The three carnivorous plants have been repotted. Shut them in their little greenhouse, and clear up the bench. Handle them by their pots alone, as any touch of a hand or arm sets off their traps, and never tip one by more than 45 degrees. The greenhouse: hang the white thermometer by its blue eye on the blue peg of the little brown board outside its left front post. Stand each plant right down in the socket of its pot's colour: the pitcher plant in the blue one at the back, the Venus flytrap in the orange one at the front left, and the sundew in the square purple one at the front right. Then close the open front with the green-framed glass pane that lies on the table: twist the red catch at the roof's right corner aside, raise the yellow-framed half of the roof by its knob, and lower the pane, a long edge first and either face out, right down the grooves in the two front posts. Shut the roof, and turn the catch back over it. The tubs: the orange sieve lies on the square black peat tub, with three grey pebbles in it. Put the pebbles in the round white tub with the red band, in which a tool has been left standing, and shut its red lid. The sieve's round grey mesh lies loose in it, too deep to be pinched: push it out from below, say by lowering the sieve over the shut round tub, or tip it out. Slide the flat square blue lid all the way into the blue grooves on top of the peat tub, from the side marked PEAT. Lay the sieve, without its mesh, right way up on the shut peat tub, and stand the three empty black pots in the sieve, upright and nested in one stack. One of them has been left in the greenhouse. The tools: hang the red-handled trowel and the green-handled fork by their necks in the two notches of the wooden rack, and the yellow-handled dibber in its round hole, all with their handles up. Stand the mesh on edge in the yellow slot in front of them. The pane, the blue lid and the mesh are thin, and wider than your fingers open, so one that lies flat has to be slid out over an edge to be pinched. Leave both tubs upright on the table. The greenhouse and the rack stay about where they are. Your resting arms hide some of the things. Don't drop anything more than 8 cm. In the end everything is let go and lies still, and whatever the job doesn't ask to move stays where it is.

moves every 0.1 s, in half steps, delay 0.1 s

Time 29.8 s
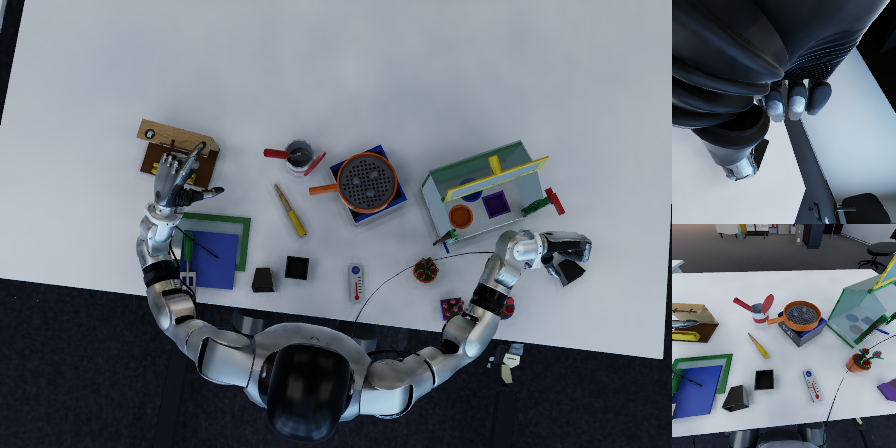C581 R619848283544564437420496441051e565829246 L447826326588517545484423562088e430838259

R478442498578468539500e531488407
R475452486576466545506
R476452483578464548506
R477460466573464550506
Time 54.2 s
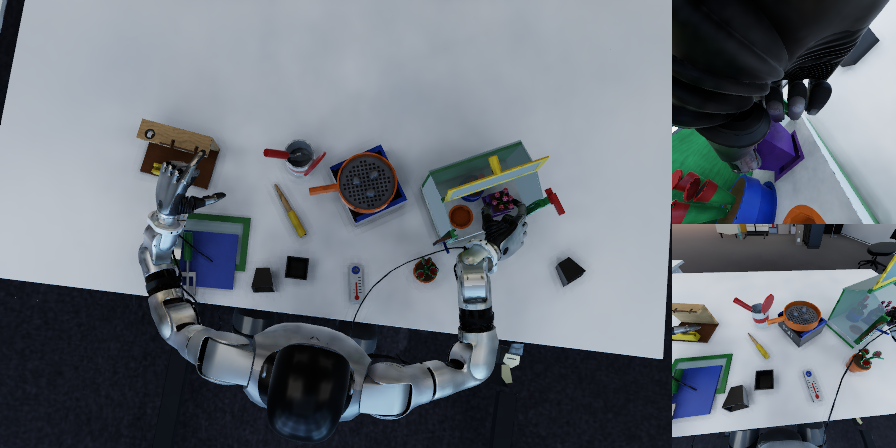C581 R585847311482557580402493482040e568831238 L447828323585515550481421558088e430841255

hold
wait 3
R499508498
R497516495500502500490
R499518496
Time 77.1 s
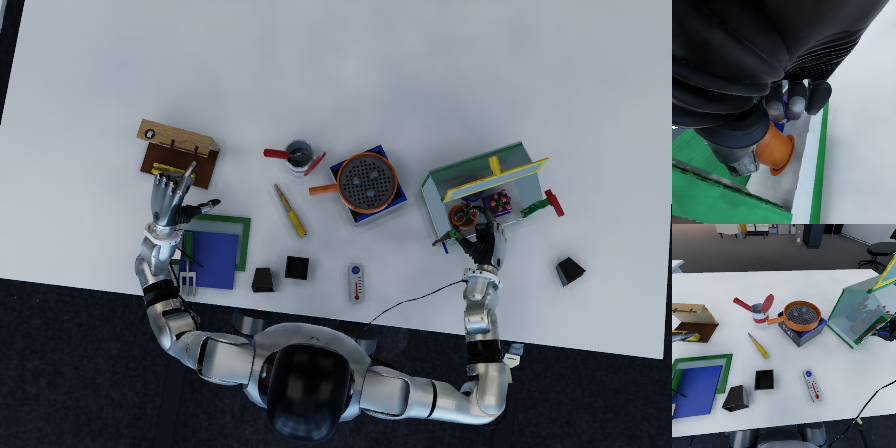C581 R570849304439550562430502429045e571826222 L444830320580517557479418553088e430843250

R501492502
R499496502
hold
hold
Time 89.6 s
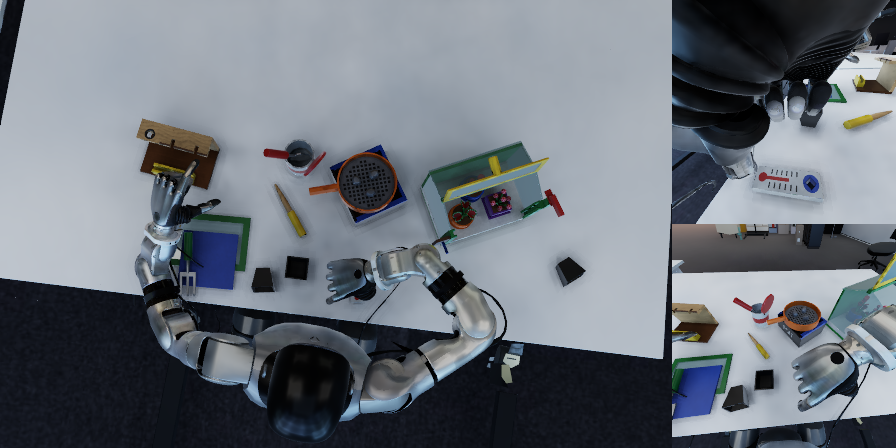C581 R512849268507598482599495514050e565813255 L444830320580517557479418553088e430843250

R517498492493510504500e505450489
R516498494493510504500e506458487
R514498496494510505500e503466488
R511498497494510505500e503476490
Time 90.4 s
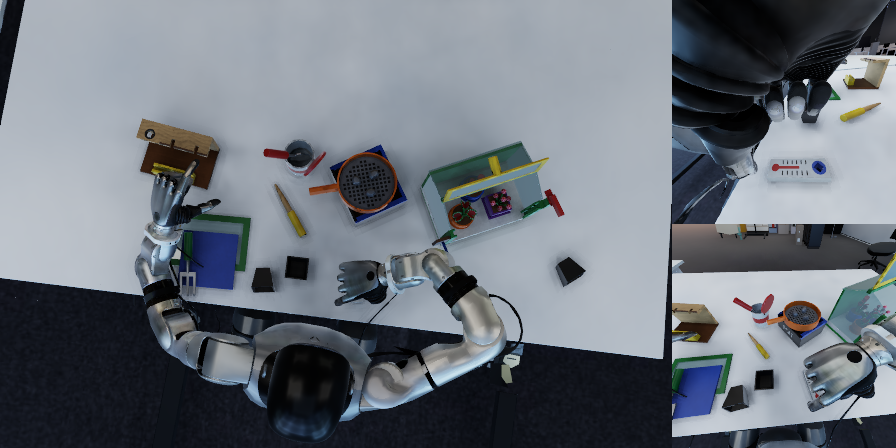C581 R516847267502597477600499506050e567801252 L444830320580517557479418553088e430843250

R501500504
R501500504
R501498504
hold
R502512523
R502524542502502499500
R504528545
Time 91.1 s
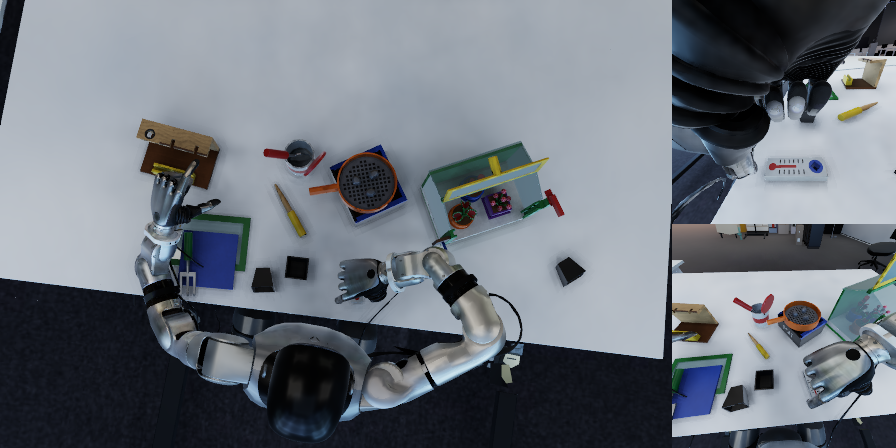C581 R516849269502597477600499505050e566802253 L444830320580517557479418553088e430843250

R505524533
R503514518
R502506509
hold
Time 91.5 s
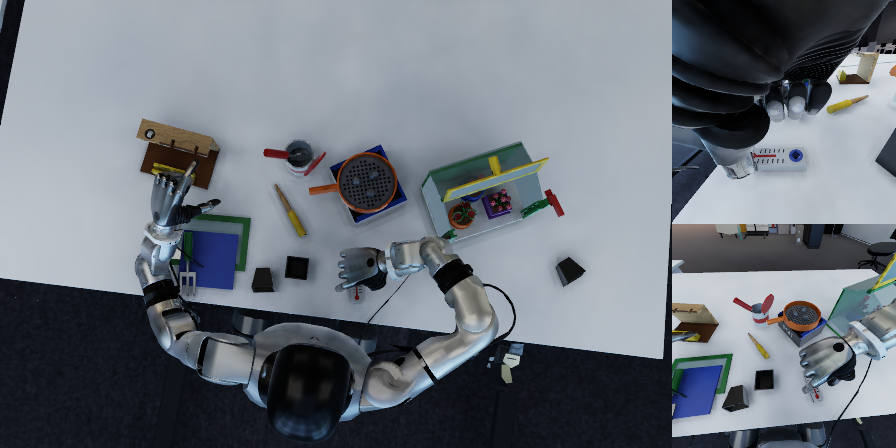C581 R517852274503597478600498504050e564804257 L444830320580517557479418553088e430843250

hold
hold
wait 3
R499514496498498501500
R498530491
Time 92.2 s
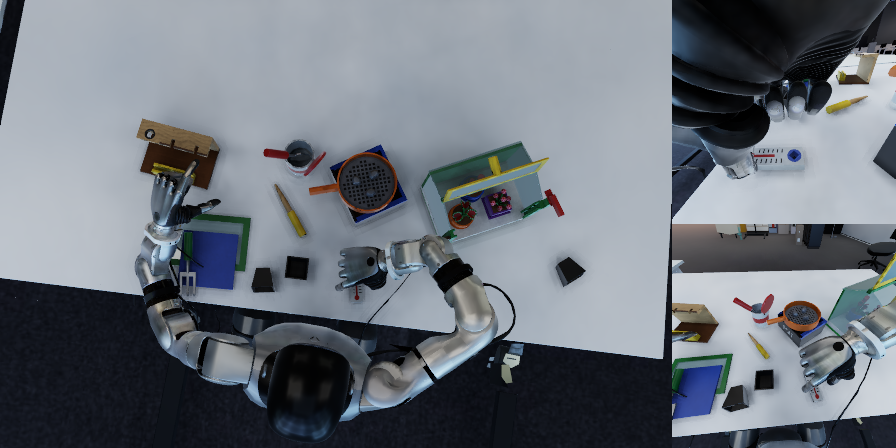C581 R516853274503597477600498505050e564805257 L444830320580517557479418553088e430843250

R499540489
R501540490
R499534489502496501500
R498530491
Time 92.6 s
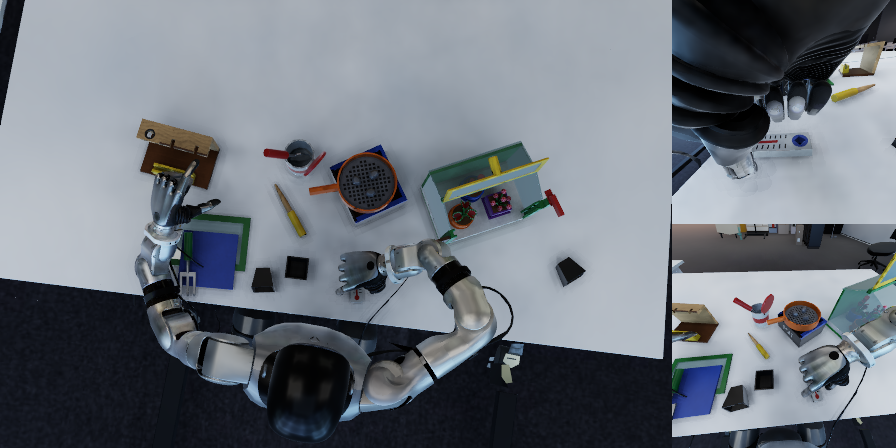C581 R517859272502597476600499505050e564809257 L444830320580517557479418553088e430843250

R499518496
R501510498
R501510498499500498460
R499510498499500498460
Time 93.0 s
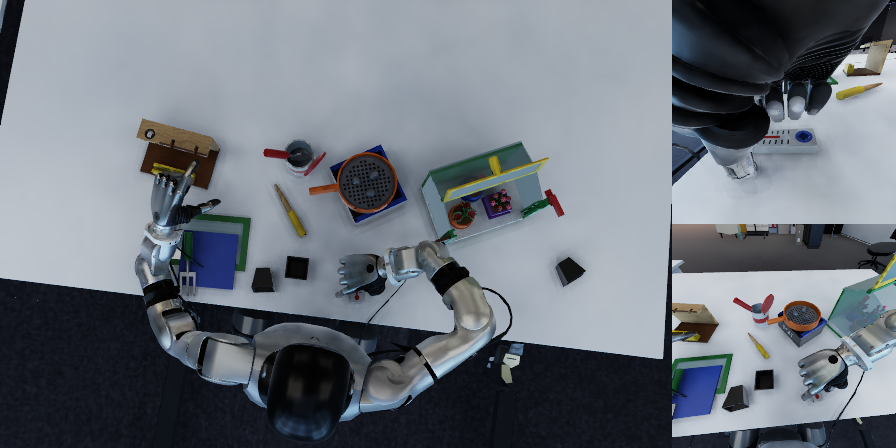C581 R516861271502597477600500507037e564810257 L444830320580517557479418553088e430843250

R502504494498502499477
R504502495498500499481
R506502495499500498481
R502502494499500498481
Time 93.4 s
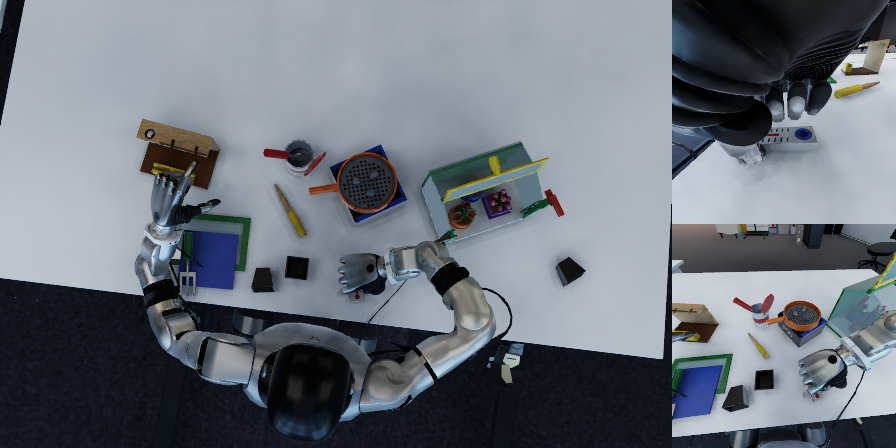C581 R516861272502597478600500506023e564810257 L444830320580517557479418553088e430843250

R502502494
R501502496
R501502496
R501502496
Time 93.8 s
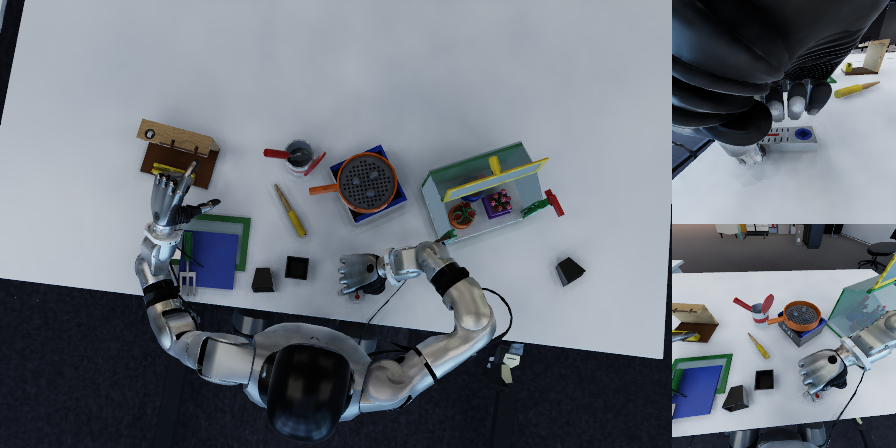C581 R516861271502597478600500506023e564810257 L444830320580517557479418553088e430843250

R501502496
R501502496
R501502496
R501502496
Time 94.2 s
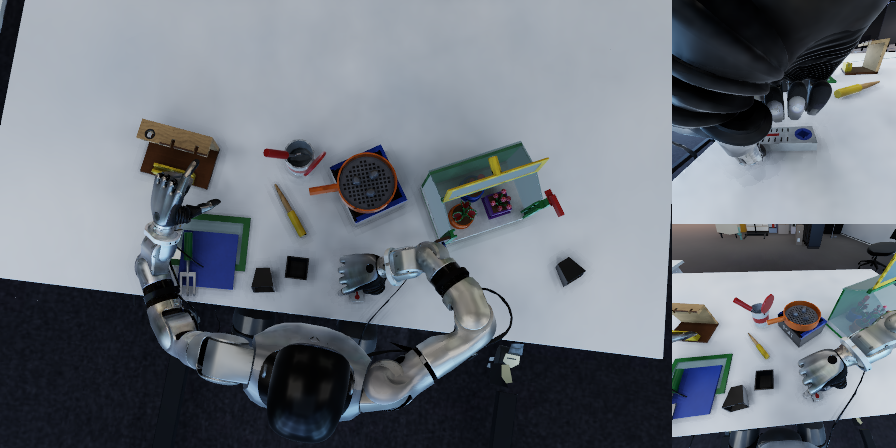C581 R516861271502597478600499506023e564810256 L444830320580517557479418553088e430843250

R501478496
R501454498
R498448499508500507490
R495456503519502512490
R500466506545502517490
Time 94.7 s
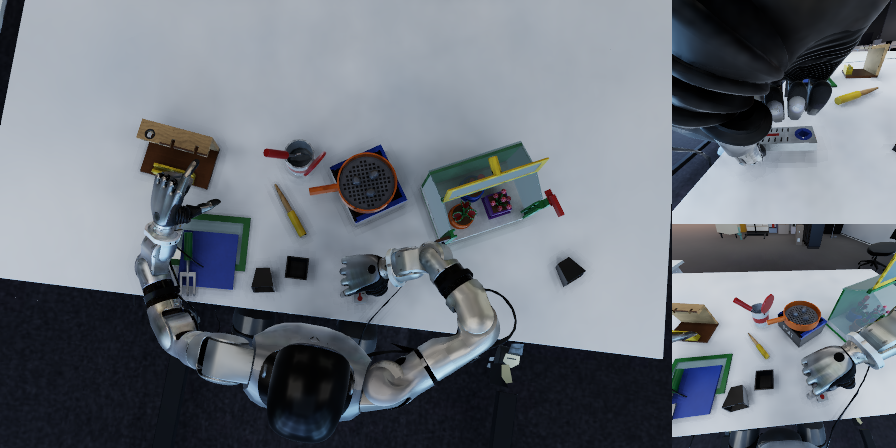C581 R518856270503598479600498506023e566807254 L444830320580517557479418553088e430843250

R507470512567504520490
R518472516583504524490
R522468519590502526490
R531468522590498526490
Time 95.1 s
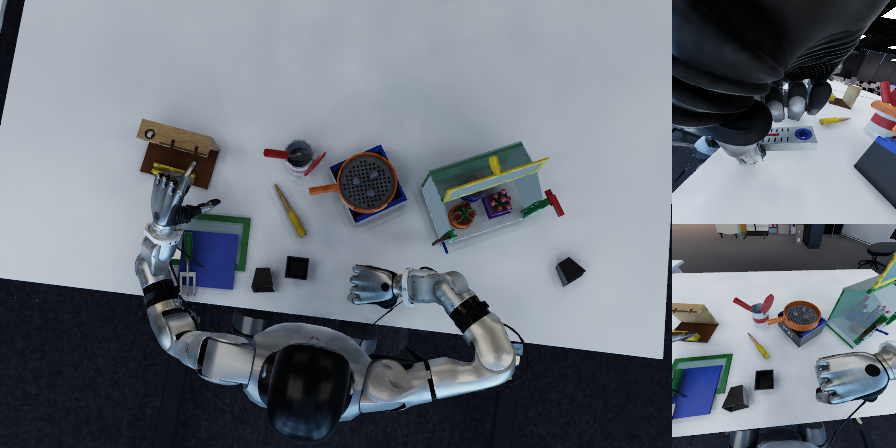C581 R522852270492599513600508501023e572805239 L444830320580517557479418553088e430843250

R539466524590496526490
R553468524583496522490
R562468522580496519490
R572472519571496512490
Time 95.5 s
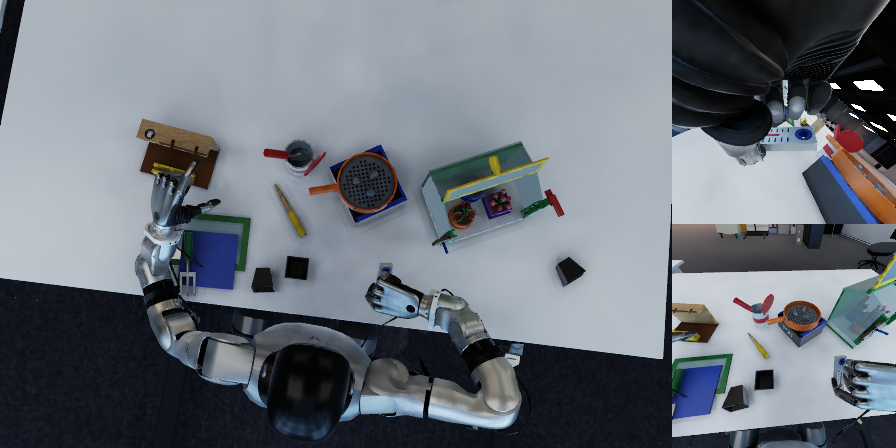C581 R530848272479580557598521506023e573802223 L444830320580517557479418553088e430843250

R584476518567498505490
R605476518563498491490
R620478518559498482490
R611480518542488471490
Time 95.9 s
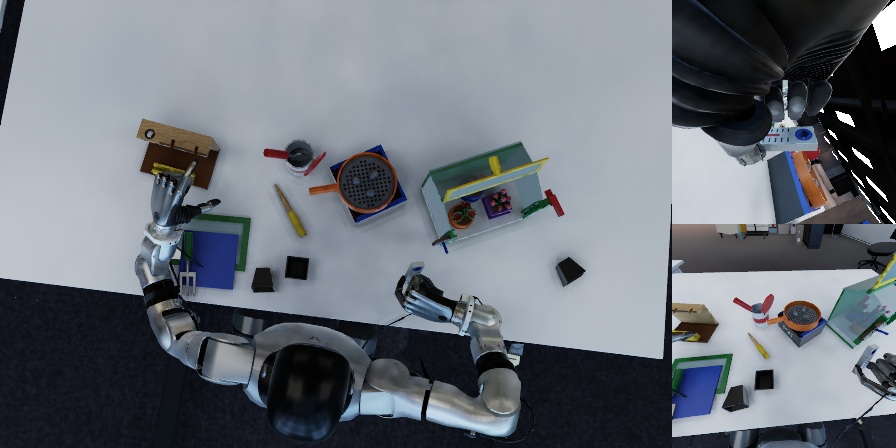C581 R545845276477552582597520514023e572802221 L444830320580517557479418553088e430843250

R594484519525480464490
R566488517509480469490
R540494512498480477490
R521498506495486488490
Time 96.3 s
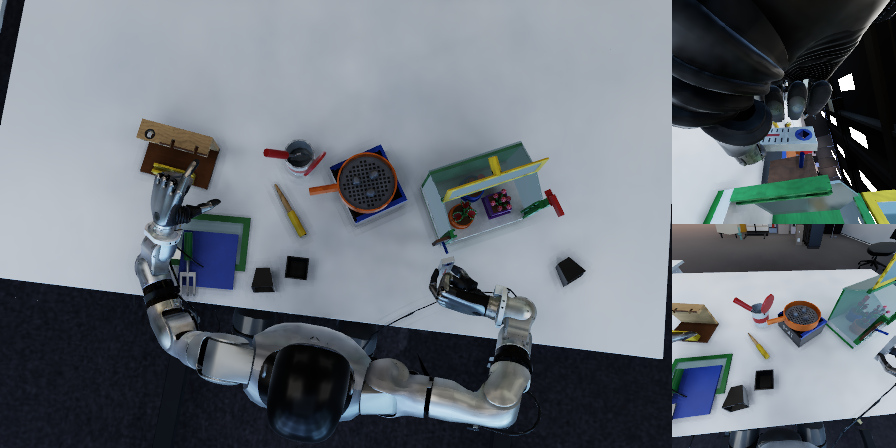C581 R559843279476544586597502526023e573804223 L444830320580517557479418553088e430843250

R509498505496494491490
R506498502500496494490
R504496501
R504496499
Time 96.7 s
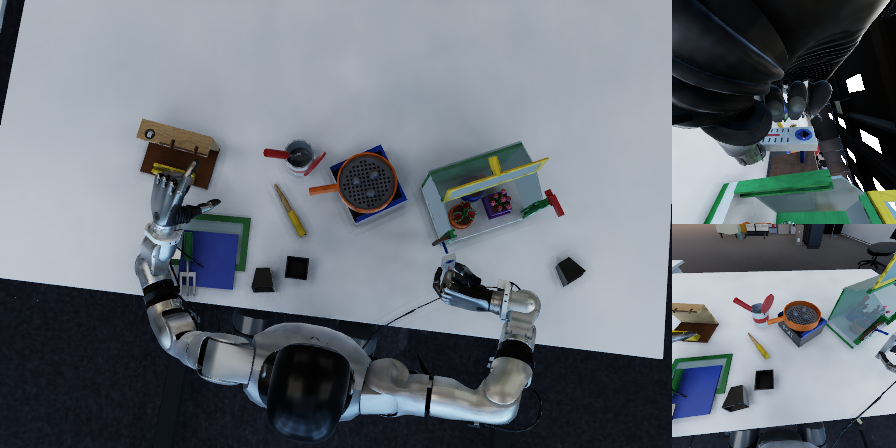C581 R560843280475547584596499529023e573804225 L444830320580517557479418553088e430843250

R504496499
R504496499
R504496499
R504496501
R504498501
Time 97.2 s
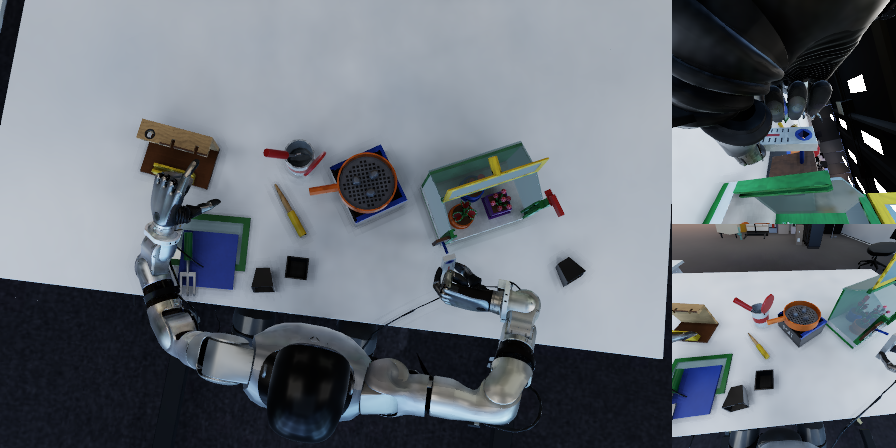C581 R560842280475547585595498530023e573804225 L444830320580517557479418553088e430843250

hold
hold
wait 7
R501500498501500502490
R502502499501498504490
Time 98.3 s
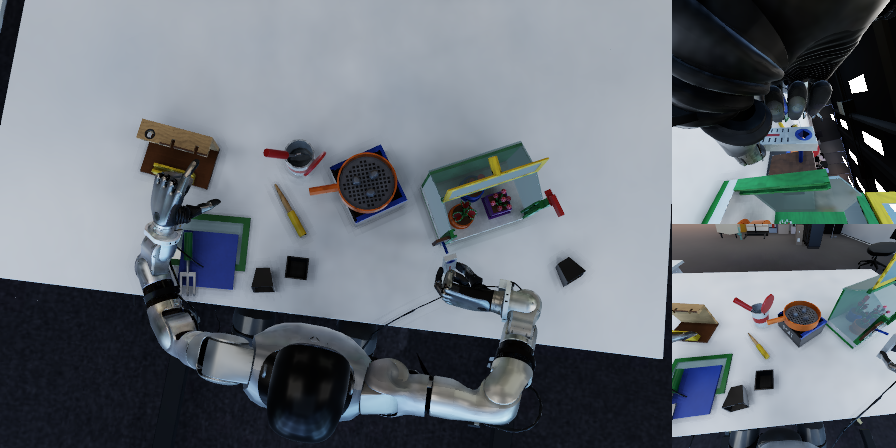C581 R560842280475547585595497530023e573804225 L444830320580517557479418553088e430843250

R500504500499502504490
hold
hold
R498504499
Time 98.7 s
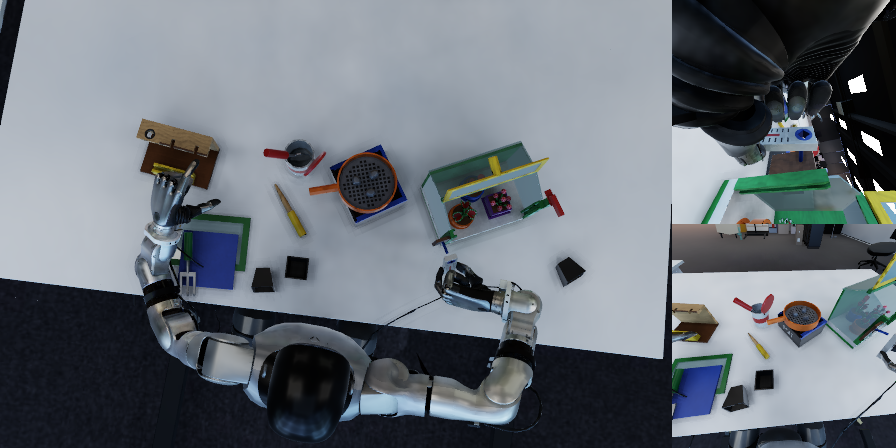C581 R560842280475546585595497530023e573804225 L444830320580517557479418553088e430843250

R498504499
hold
hold
hold
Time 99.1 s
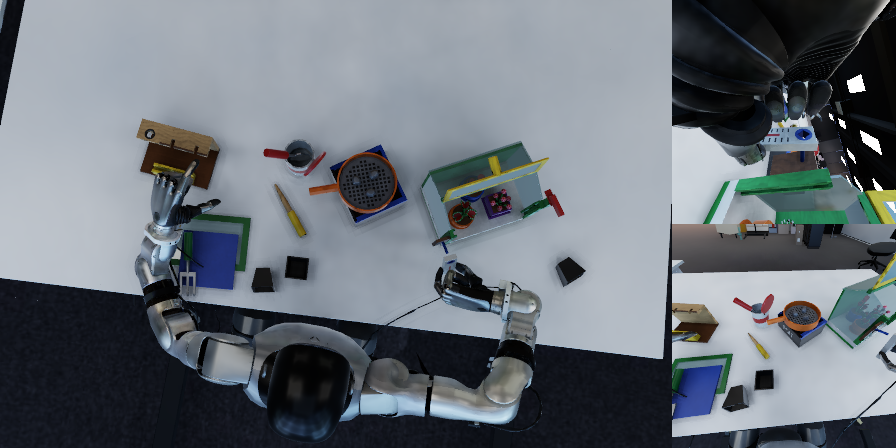C581 R560843280475547585596498529023e573804225 L444830320580517557479418553088e430843250

hold
hold
hold
hold
hold
hold
R500498500500496500490
R500498500501498498490
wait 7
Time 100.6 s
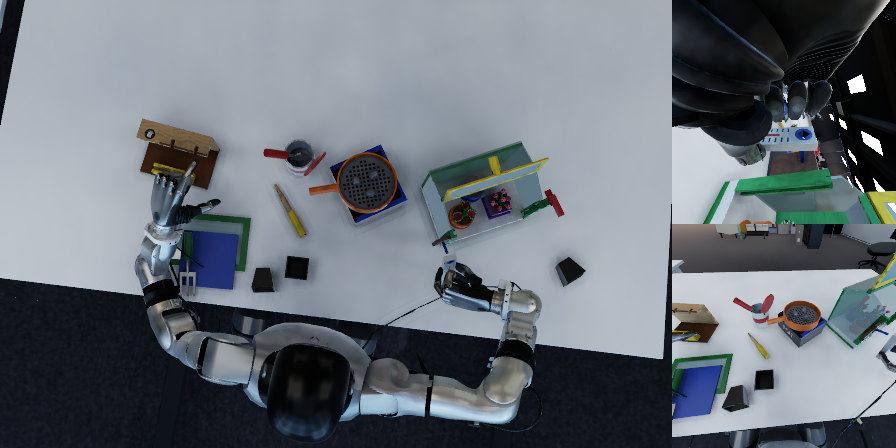C581 R560843280475547585595498530023e573804225 L444830320580517557479418553088e430843250

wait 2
R499500502502502501490
R497502503501506502490
R496502505501508502490
R496502505501508504490
R497502503501506504490
hold
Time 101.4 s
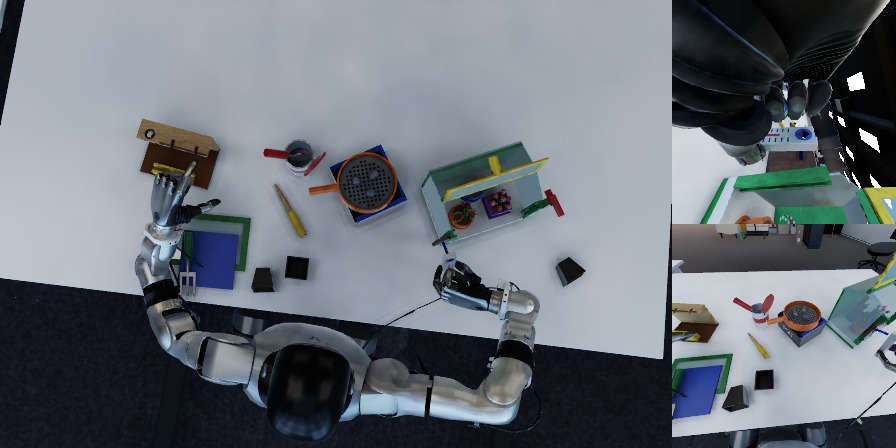C581 R560843281477546586596497527023e573804225 L444830320580517557479418553088e430843250

hold
hold
hold
hold
